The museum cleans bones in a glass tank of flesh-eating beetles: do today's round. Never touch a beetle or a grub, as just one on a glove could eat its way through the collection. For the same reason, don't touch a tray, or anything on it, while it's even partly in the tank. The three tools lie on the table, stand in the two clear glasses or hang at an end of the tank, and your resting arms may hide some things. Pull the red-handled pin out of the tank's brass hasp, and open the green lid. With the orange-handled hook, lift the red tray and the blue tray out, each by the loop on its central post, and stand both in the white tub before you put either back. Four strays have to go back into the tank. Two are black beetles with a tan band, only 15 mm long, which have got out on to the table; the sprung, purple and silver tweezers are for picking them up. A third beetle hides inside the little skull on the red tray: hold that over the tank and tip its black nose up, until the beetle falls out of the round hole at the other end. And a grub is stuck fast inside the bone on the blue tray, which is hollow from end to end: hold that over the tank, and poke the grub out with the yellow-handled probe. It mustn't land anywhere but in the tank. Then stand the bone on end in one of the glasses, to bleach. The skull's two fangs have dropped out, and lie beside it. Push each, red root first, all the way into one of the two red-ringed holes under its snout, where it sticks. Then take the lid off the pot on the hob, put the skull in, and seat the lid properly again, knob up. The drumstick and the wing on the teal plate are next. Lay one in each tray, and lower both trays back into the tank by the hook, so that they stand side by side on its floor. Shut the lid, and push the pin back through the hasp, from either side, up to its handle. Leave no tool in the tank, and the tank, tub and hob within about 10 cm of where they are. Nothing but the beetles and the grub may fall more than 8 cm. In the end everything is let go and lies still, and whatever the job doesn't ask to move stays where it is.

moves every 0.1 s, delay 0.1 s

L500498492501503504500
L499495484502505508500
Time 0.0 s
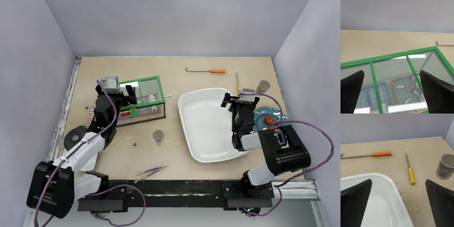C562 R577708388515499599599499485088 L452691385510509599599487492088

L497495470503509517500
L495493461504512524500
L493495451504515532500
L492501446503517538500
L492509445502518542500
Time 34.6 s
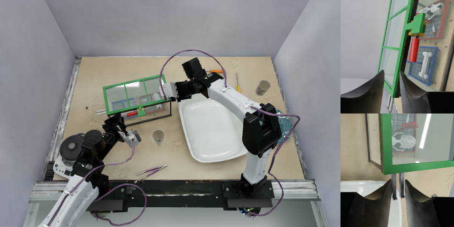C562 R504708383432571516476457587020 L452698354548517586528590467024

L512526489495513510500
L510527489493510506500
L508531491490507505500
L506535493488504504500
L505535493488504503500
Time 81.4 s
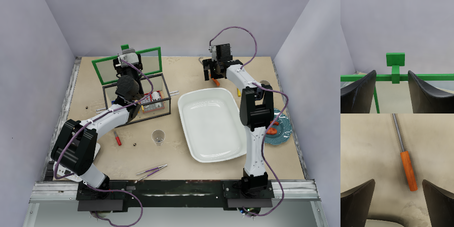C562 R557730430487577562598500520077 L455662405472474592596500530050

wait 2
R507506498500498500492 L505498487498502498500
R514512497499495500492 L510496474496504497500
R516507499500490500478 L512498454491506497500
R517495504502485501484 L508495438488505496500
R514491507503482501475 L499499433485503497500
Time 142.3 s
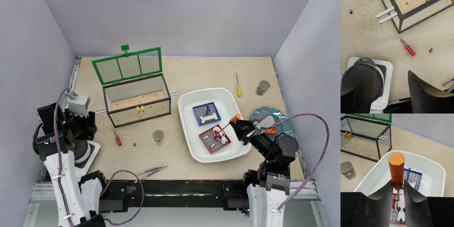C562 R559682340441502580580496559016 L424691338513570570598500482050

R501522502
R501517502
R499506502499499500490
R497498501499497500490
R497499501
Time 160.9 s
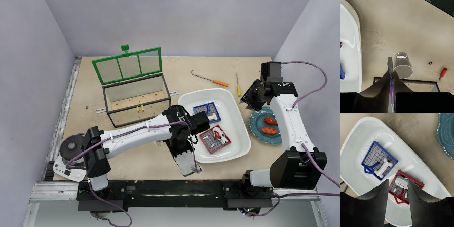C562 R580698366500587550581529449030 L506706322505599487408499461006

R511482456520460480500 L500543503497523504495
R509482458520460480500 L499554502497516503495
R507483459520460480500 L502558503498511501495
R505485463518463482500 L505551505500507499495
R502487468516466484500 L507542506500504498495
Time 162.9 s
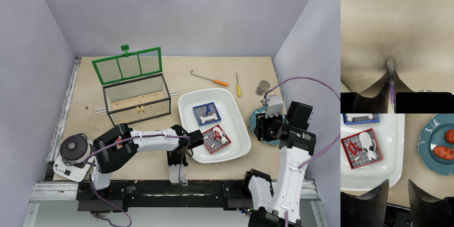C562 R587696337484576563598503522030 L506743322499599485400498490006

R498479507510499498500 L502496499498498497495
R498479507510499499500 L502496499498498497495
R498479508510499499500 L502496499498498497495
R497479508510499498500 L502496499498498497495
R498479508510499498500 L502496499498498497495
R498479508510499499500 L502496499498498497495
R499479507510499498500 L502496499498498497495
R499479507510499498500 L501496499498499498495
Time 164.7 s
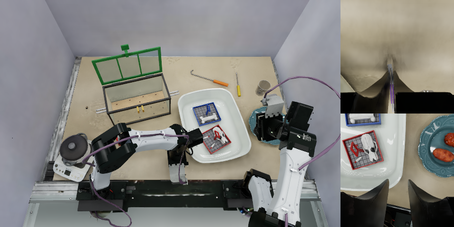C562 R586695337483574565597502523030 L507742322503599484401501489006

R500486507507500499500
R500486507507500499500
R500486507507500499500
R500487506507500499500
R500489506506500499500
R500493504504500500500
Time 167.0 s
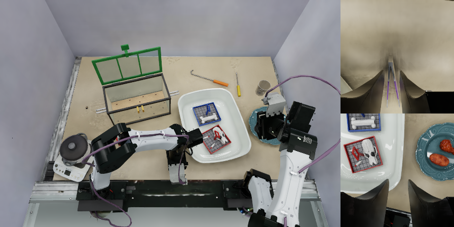C562 R586691339483571569597500524030 L507742322502599483401500489025

hold
hold
hold
hold
hold
hold
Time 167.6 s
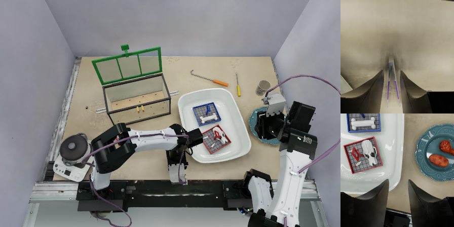C562 R586691339483570569597500524030 L507742322502599483401501489025

hold
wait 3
L502486502500498500500
L506471503501497499500
L505455503501495498500
L504443502501493498500
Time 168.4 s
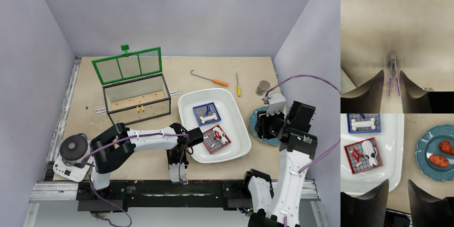C562 R586691339483570569597500524030 L508739323504599484401502489025

L497457498499488498500
L491477495497484499500
L490496495496476498500
L492504497496470496500
L495506502499463492500
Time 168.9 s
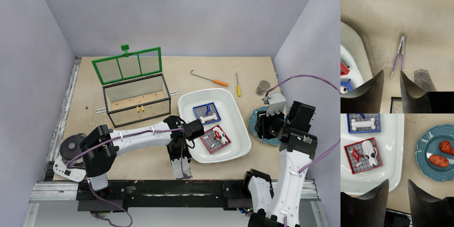C562 R586691339483570569597500524030 L509725323513598486404509474025

L501504507501458489500
L506502507502456486505
L511501507502455485505
L511502508502454484505
L512501509502453484500
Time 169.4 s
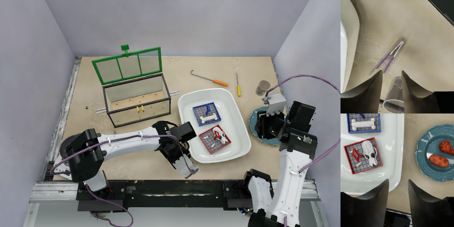C562 R586691339483570569597500524030 L506727323529596494426519435030

L511500511503452483500
L512499511503452483500
L512498511503452482500
L512498512503452482500
L511497512503451481505
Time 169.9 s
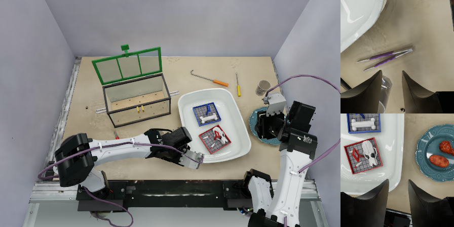C562 R586691339483570569597500524030 L507728324541590514472527408031

L510497513503451481505
L508501513503451482505
L507505513504450483500
L512498514504450481500
L516492516505450479500
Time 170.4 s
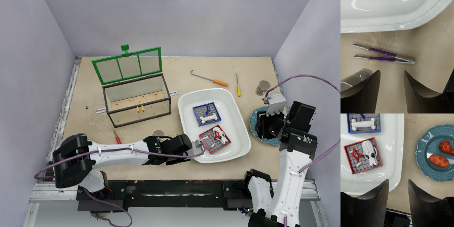C562 R586691339483570569597500524030 L507728325542583536525528407037

L511495515505450481500
L506498515505450483500
L506498514506450483505
L504497514506450484505
L503498514507450484505
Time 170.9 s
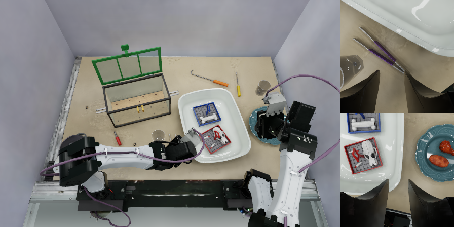C562 R586691339483570569597500524030 L508729326530577556572520433040

L501499514507450485500
L499499514508451485500
L497500513508453486500
L496500512509458488500
L495499511509463490500
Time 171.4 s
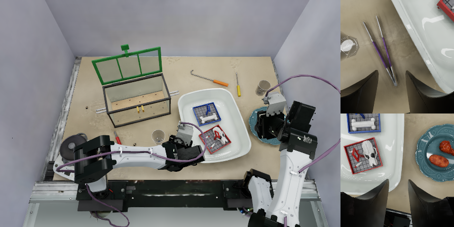C562 R586691339483570569597500524030 L509730328509574567598506480043

L496499510509471493500
L496498509509478496500
L497498508509486499500
L499497508509491501500
L495498506506496502500
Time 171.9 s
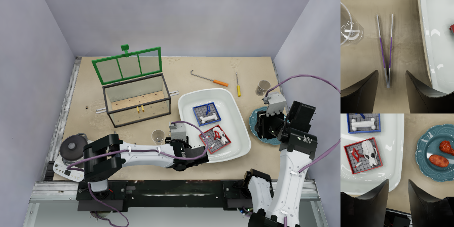C562 R586691339483570569597500524030 L508731329495574568600498509043

L492498504504498502500
L493498505504499502500
L493498504504499502500
L495498503504500502500
L495499503504500502500
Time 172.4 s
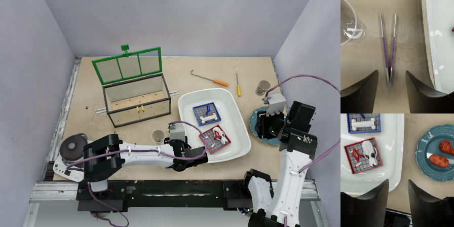C562 R586691339483570569597500524030 L507730328495574567599497511043

L495500503504500503500
L496500503504500503500
L496499504504500502500
L496499504504500502500
L496499504504499502500
L497499504504500502500
L497499504504500502500
L497499504504500502500
L497499504504500502500
L497499504504500502500
L497499504504500502500
L497499504504499502500
L498498504504499502500
L498498503504500502500
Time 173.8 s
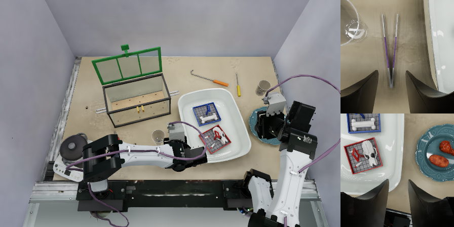C562 R586691339483570569597500524030 L506731328494573568599498511043

L499499503503500501500
L498499503503500501500
L498499503
L499499502
L500498502
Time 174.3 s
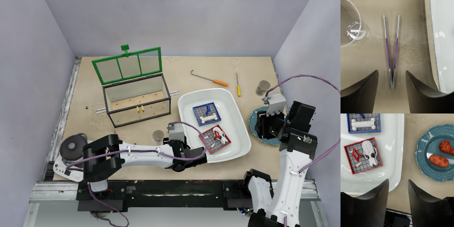C562 R586691339483570569597500524030 L506731329493573568599499511043

L500498502
L498513507504499503500
L497528511505499505500
L496537512503499505500
L497543512500500504500
L499535513
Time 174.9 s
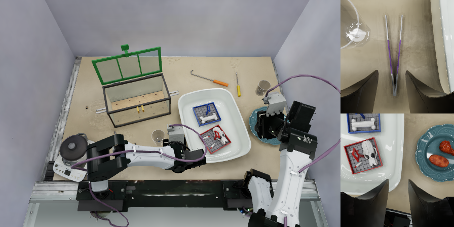C562 R586691339483570569597500524030 L504737330491571570599502511043

L502527513
L506510510500500497500
L506498507500500496500
L502497505
L501498503
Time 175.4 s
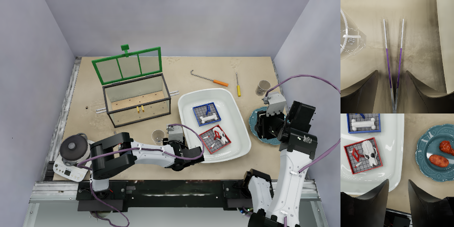C562 R586691339483570569597500524030 L504741334491570571599501511043

L502498502
L502499501
L502499501
L502499501
L502499501
L502499501
L502499501
L502500500
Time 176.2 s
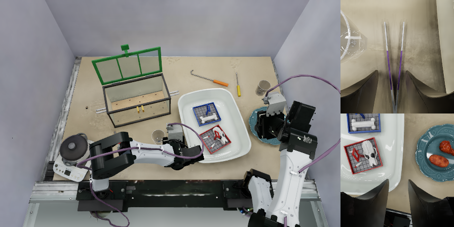C562 R586691339483570569597500524030 L504741334491570571599501511043

L502501499
L502502498
L501501498
hold
hold
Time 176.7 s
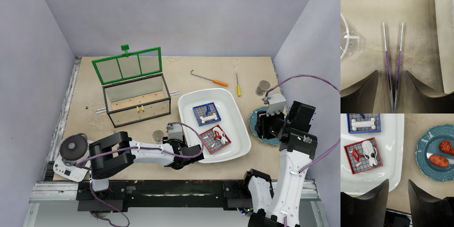C562 R586691339483570569597500524030 L504741334492571570599500512043

hold
L500499500
L500497501
L500497501
L500497501
L499497501
L500498500
L500498500
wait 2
L500499500500500500468
L500499500500500500468
L501499500501500500476
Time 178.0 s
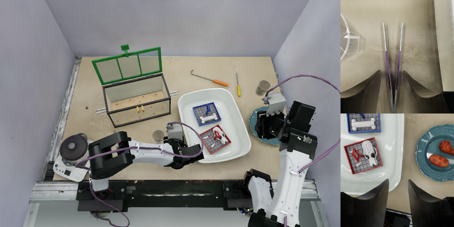C562 R586691339483570569597500524030 L504740334492571570599499511024

L500499500
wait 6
L506481504502500497500
L512462508505499495500
L511444507505499495500
L510431507504500495500
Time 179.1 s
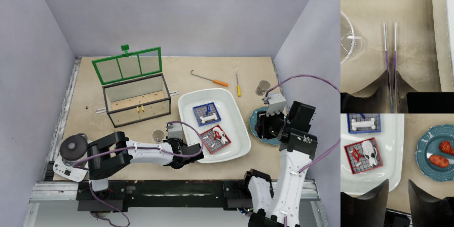C562 R586691339483570569597500524030 L505736335493571570599498511012

L501434502502500498500
L493441498500501501500
L489458497499502504500
L489470497498502505500
L482480498498506506500
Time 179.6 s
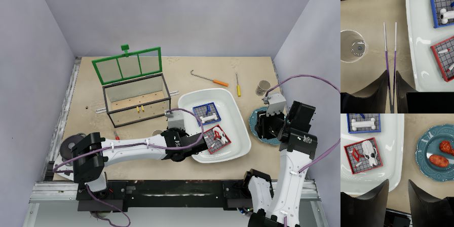C562 R586691339483570569597500524030 L507714335498570572599491511012

L476485498497510505500
L463486499496519504500
L451490499495525505500
L448495500494531505500
L454498501494535504500
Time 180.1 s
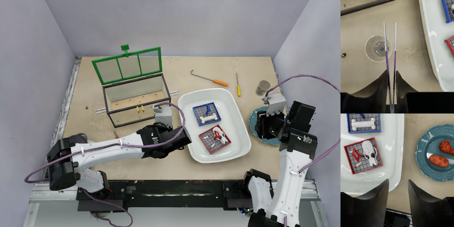C562 R586691339483570569597500524030 L492706335505572569600496497012

L456504499493538505500
L456508496493540507500
L460509494493541507500
L464508494494541505500
L467514492493540505500
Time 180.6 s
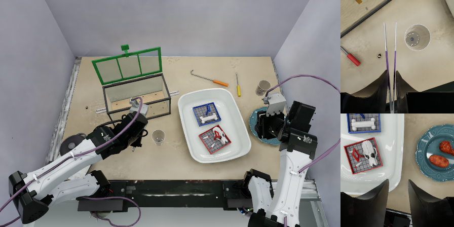C562 R586691339483570569597500524030 L468705336522577560594500466012

L467521490493540505500
L472536487494538504500
L476546487496536502500
L487553485498530499500
L496552487500525497500
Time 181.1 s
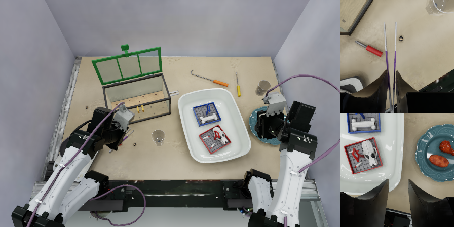C562 R586691339483570569597500524030 L449716333530584545581503441012

L506538493503519495500
L510525500505514494500
L512510508506510494500
L512502510505507494500
L508502504501504496500
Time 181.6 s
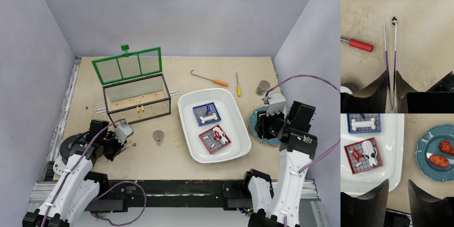C562 R586691339483570569597500524030 L446729327536585539571502429012

L503506497498503498500
L503506496497502498500
L503506496497502498500
L504505498497502497500
L505505499498502497500
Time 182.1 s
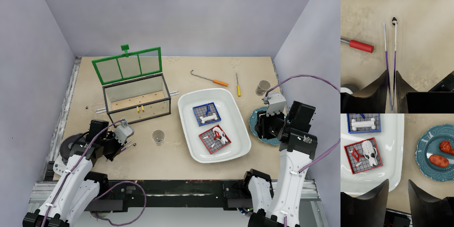C562 R586691339483570569597500524030 L446730327536585539570503428012

L505504499498502497500
L506504499498502497500
L506504499498502497500
L506504499498502497500
L506504499498502497500
L506504499498502497500
L506504499498502497500
L506502500499502497500
